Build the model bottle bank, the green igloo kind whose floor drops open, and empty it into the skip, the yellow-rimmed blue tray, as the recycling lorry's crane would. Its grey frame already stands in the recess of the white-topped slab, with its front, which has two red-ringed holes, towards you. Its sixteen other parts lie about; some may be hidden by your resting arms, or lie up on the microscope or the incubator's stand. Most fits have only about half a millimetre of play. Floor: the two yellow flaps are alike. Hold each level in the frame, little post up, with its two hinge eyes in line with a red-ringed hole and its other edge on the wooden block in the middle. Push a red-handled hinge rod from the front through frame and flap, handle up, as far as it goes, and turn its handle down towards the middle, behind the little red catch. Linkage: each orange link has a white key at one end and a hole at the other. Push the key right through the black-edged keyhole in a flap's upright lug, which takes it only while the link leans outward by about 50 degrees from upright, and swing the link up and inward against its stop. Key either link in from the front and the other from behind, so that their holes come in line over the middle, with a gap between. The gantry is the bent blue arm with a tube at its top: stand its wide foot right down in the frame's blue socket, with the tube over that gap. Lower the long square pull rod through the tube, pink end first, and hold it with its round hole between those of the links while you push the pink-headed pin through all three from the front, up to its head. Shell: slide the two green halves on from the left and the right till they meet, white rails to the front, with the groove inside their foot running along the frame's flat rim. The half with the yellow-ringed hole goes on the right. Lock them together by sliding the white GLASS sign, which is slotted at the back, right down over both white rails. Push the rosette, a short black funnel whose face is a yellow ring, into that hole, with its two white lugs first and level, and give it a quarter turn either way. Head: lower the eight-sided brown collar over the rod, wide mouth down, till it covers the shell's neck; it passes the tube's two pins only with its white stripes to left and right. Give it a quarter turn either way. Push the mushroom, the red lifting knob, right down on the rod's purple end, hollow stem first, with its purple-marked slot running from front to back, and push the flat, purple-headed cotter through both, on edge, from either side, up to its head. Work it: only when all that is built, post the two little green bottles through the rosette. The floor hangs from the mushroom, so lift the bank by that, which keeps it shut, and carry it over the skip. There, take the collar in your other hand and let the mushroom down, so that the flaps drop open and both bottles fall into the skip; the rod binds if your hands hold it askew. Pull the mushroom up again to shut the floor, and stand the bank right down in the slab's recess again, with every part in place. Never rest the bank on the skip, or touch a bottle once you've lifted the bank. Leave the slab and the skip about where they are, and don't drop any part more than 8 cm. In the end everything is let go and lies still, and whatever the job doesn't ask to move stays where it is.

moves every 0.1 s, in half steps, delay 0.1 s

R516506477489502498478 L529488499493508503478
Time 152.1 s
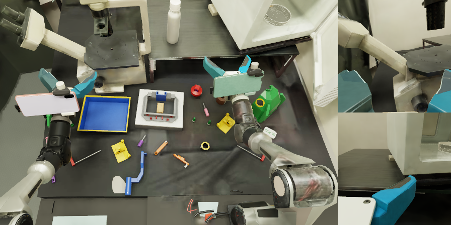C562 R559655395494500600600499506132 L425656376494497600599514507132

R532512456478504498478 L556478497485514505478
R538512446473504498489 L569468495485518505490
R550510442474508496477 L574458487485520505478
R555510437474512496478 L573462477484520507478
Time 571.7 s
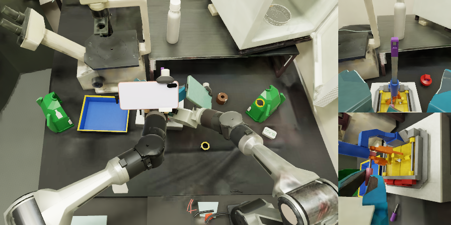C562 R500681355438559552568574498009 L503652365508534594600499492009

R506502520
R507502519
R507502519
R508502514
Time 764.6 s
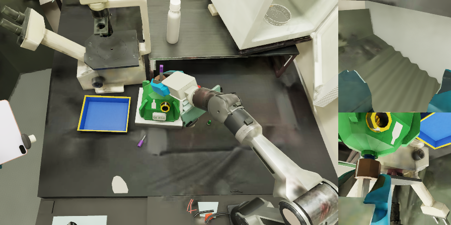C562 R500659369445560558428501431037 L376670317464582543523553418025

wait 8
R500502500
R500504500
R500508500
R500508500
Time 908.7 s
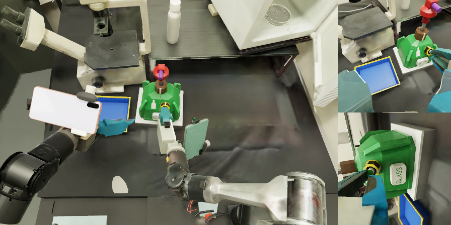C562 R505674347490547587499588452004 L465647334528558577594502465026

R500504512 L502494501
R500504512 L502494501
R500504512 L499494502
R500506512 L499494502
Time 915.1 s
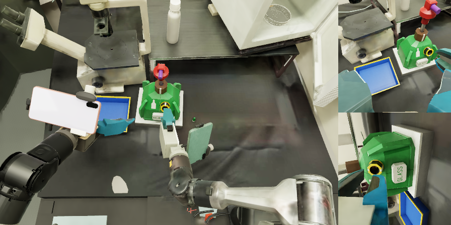C562 R508672343489549587497587451016 L465647334528557577594501465026

R541538460470498514500
R546538460463500517500
R554534462460504520500
R554528465459508522500
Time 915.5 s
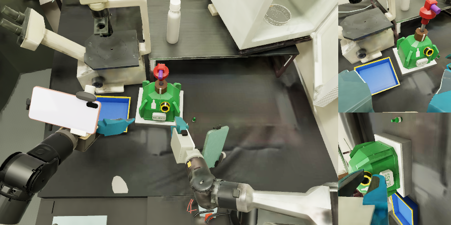C562 R517677336486562577489577437016 L465647334528557577594501465026

R545518476461512521500
R540510485461512521500
R526502500463512522500
R512496512464512525500
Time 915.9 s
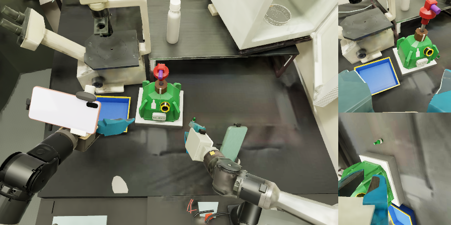C562 R529681333487577562475558423016 L465647334528557577594501465026

R498500529465510526500
R493506542467510527500
R489520559469510531500
R490528569473510533500
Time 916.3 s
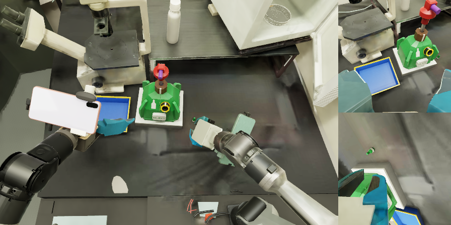C562 R533683336482588545462536415016 L465647334528557577594501465026

R496534575477512533500
R499530574484512530500
R502526569489514526500
R504520561494512522500
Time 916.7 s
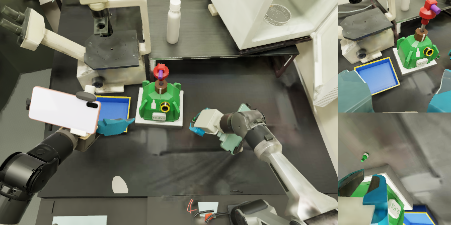C562 R534690344471590531452515414016 L465647334528557577594501465026

R507516554498512518500
R508512547501510514500
R509508543503510511500
R509508539502510508500
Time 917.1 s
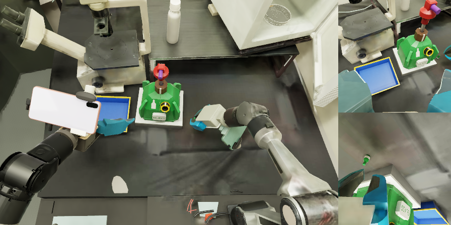C562 R534694348464589528447506415016 L465647334528557577594501465026

R509508536502510508500
R509508536502510508500
R511508535500508507500
R510508534501508506500
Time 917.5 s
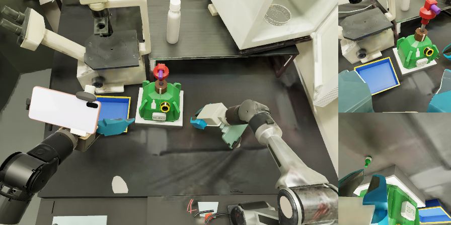C562 R535696351462588528444502417016 L465647334528557577594501465026

R508504529502506504500
R506498525503506502500
R506496525506504501500
R506496525506504501500
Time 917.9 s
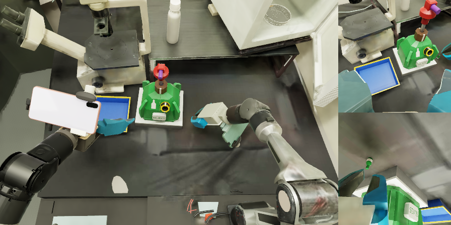C562 R536697351461588527443500418016 L465647334528557577594501465026

R507496523504504500500
R507498523504506500500
R507498523503506502500
R507498523504506500500
R507498523504506500500
R507498523504506500500
R505498522504506500500
R505498522504504500500
R505498522504504500500
R505498522504504500500
R506498520503506502500
R506498520503506502500
R506498520504504500500
R506498520
R506498520
R506498520
R506498520
R505498519
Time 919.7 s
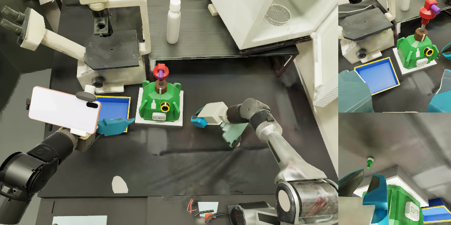C562 R536697352460587528443501418016 L465647334528557577594501465026

R503498514
R502498508
R501500506
R501500506
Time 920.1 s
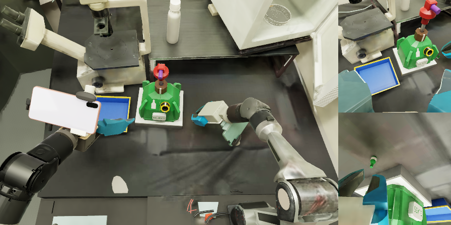C562 R536697354461587530442502418016 L465647334528557577594501465026

R500500504
R500498504
R500498504
R499510506
R495522509501504503500
R496520507
R496526502
R494526499
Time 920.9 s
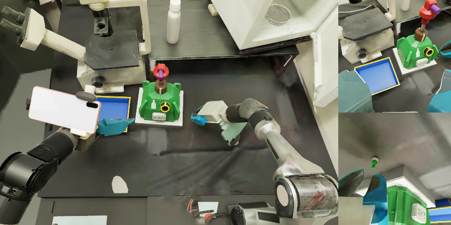C562 R536699356461586531441502420016 L465647334528557577594501465026

R494528499
R492520498
R493518496
R493520496
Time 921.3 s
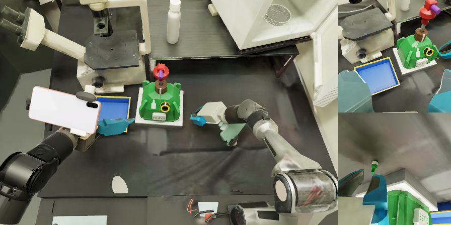C562 R536702357461586532440502420016 L465647334528557577594501465026

R491524495
R491520495
R494516494
R494514494
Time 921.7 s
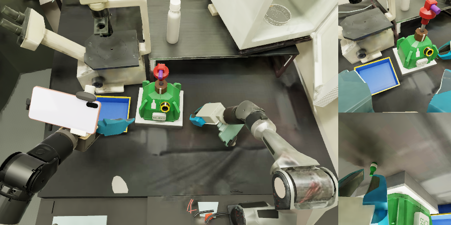C562 R536704357461586532440502420016 L465647334528557577594501465026

R495512492
R495510492
R495510492
R495508492
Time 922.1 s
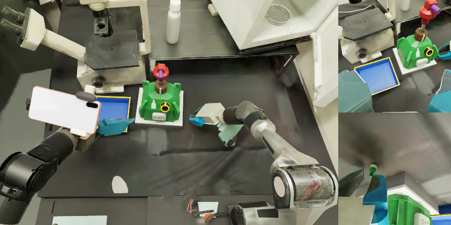C562 R535704357461586532440502420016 L465647334528557577594501465026

R495508492
R495508492
R495508492
R495508492
R497506493
R499504494
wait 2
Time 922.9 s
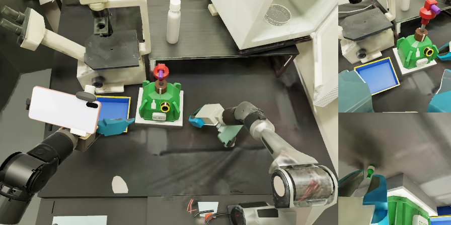C562 R535705356460587531440501420016 L465647334528557577594501465026

hold
R498500499502500501494
R498500499502500501494
R500500500502500501492
R499498502500500500493
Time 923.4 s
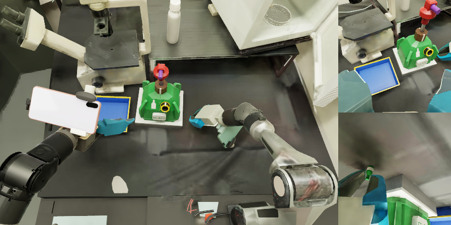C562 R535706356460586531440501420010 L465647334528557577594501465026

R499496502501500498495
R501496503501500498495
R501496503501500498495
R502496504500500500504
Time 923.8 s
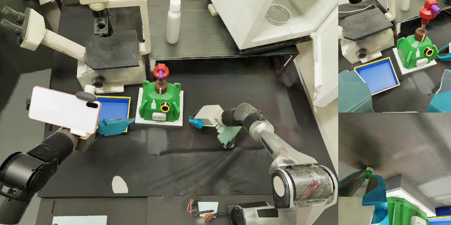C562 R534706356460586531441501419008 L465647334528557577594501465026

R502496504
R502496504
R501496503
R501496503
R501496503
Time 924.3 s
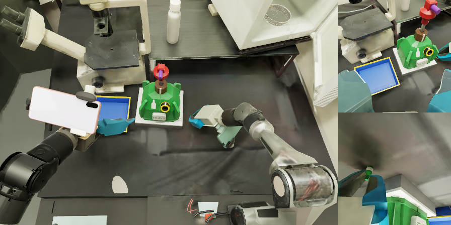C562 R534706356460586531441501419008 L465647334528557577594501465026

hold
hold
hold
hold
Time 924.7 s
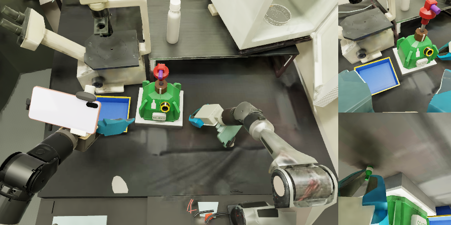C562 R534705356460586531441502419008 L465647334528557577594501465026

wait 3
R501496498
R501494498
R500484500
R499472502
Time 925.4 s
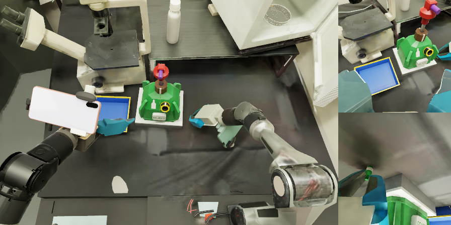C562 R535705356460587530441501419008 L465647334528557577594501465026

R500456493511498497500
R501444484519496495500
R495428466530492493500
R493418454539488491500
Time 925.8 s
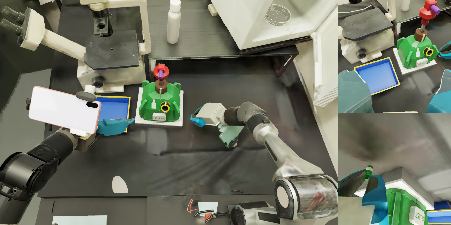C562 R535699354461585534442506419008 L465647334528557577594501465026

R485406441551482489500
R478396433560476490500
R464396429569468491500
R455398428574462491500
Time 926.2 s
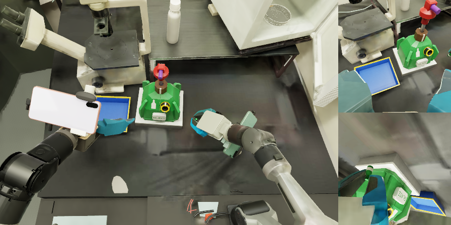C562 R532684344460576552452531418008 L465647334528557577594501465026

R441404431576454491500
R430406434576452491500
R418408443574450491500
R410408447571450495500
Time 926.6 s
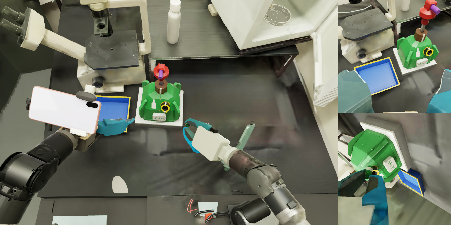C562 R521670332447554565475563427008 L465647334528557577594501465026

R400416464565456493500
R392424478561462493500
R408464516546478491500
R442486525529496492500
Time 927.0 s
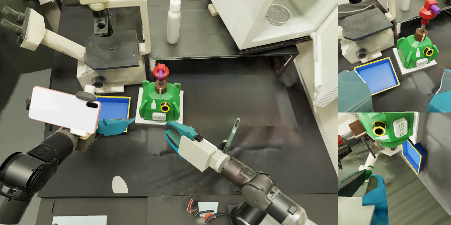C562 R505658326431535563495585448008 L465647334528557577594501465026

R475496522516508493500
R476516539510520487500
R498540557506534483500
R527558575502546478500
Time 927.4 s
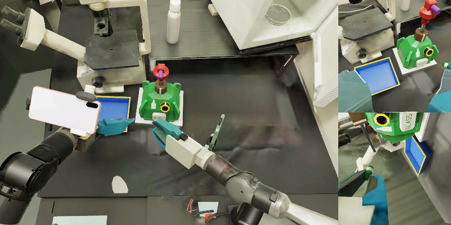C562 R497661329433534566501589455008 L465647334528557577594501465026

R546552563501542484500
R546530547502534489500
R528514534503520495500
R515508526504510498500
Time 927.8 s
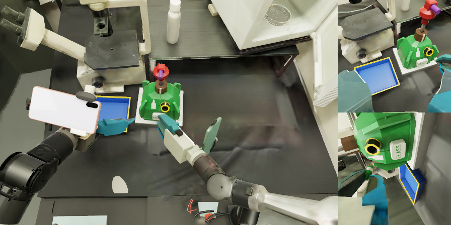C562 R502670338452541578500589454008 L465647334528557577594501465026

R507504523
R504500524
R502500515
R500502504
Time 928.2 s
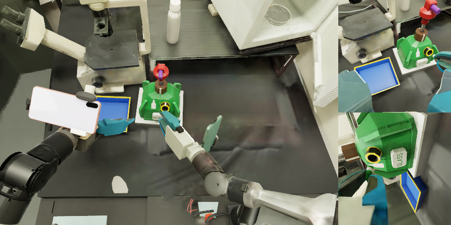C562 R503671342455540580499589455008 L465647334528557577594501465026

hold
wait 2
R502502504500502500500
R505504508499504502500
R505504510
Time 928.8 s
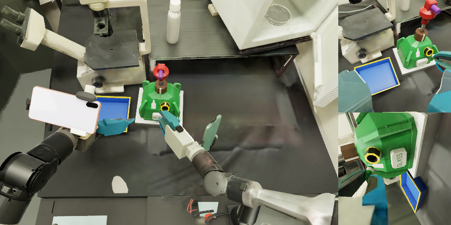C562 R503672342454540579499589454008 L465647334528557577594501465026

R506502513498506503500
R505502515498506503500
R503500514498506503500
R503498514498506503500
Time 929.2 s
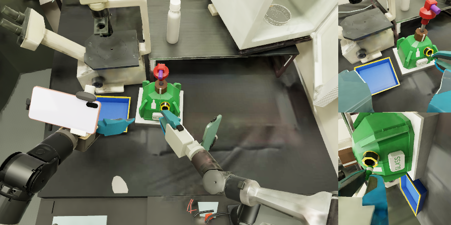C562 R504673344456541580497588453008 L465647334528557577594501465026

R502498513498506503500
R503498511
R503496507
R504496505
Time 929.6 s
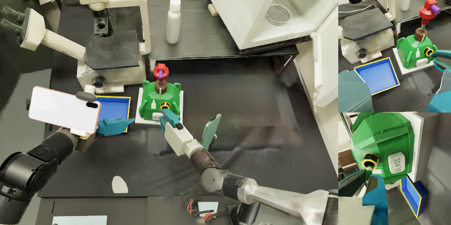C562 R504674345457542580496588452008 L465647334528557577594501465026

R502496504
R502494504
R502494504
R502496504
R502496504
R502494504
R502494504
R502496504
R502496504
R502496504
R502496504
R502496504
R502496504
R502496504
R502496501
R502498501
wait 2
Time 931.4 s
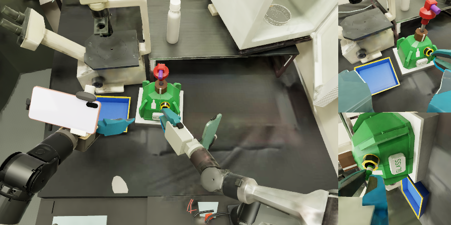C562 R504674345458542581494587452007 L465647334528557577594501465026

R501498503
R501500506
R502500508500500500504
R499502509
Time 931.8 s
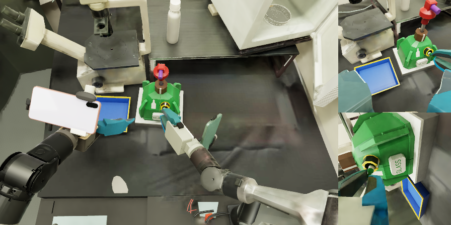C562 R504674346458542581493587452004 L465647334528557577594501465026

R498504508
R496504507
R496504507
R496504507
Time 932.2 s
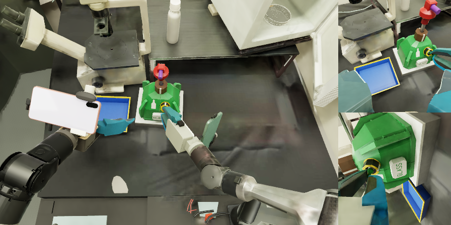C562 R505674348459542581493587452004 L465647334528557577594501465026

R496504507
R494504506
R496504507
R496504507
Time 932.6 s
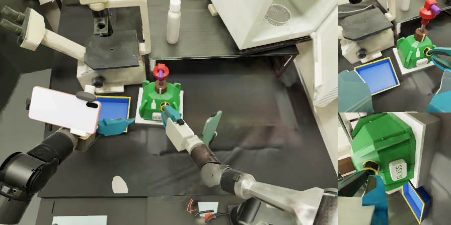C562 R505675349459542581494587452004 L465647334528557577594501465026

R496504507
R495502504
R496502502
hold
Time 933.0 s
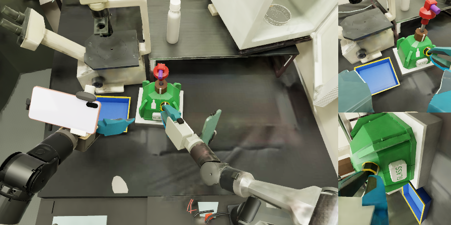C562 R505675350458542581493587452004 L465647334528557577594501465026

hold
hold
hold
hold
